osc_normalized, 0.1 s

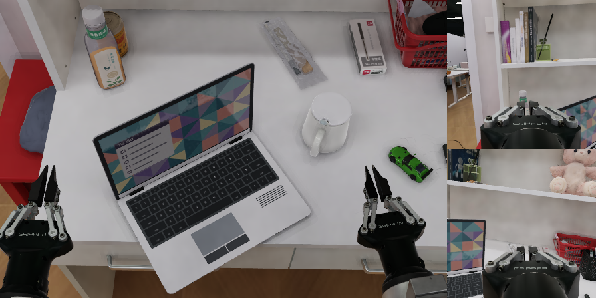R 431 -219 233, 99 5 -12, 6 -99 11, 8. L 423 237 303, 100 -7 -7, -7 -100 -4, 8. Camera 55 26 960, 51 -3 -86, -6 -100 0

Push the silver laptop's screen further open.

[0.015, 0.060, -0.061, -0.001, 0.053, 0.031, 1.00, 0.011, -0.038, -0.028, -0.005, 0.007, -0.001, 1.00]
